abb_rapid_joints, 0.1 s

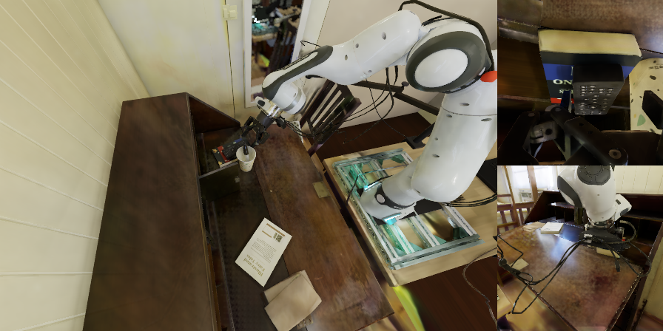R joints -61 27 13 -114 64 139 -120, 510 -412 75, 65 24 -72, -33 94 1, 77. Camera 637 126 746, -13 -51 -85, -97 23 1
MoveAbsJ [-61.2,27.1,13.4,-114.3,63.6,139.4,-119.7], vmax, fine, tool0;
g_MoveTo 77.4;

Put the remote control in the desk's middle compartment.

MoveAbsJ [-59.1,31.8,13.5,-111.0,62.8,142.2,-119.4], vmax, fine, tool0;
g_MoveTo 77.1;
